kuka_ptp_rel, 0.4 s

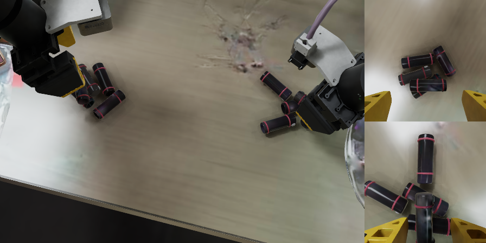R joints 15 107 70 -38 -15 -42, 367 -150 43, 18 33 -93, 86 -50 -2, 39. L joints -6 96 67 -51 26 52, 324 198 91, 13 -44 -89, -87 -47 11, 67. Camera 2 0 703, 40 5 -92, 21 -98 4

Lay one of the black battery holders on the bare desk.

R: PTP_REL {A1 0.11, A2 0.03, A3 0.15, A4 -0.15, A5 0.28, A6 -0.23}
R: GRIP(38.7)
L: GRIP(65.9)
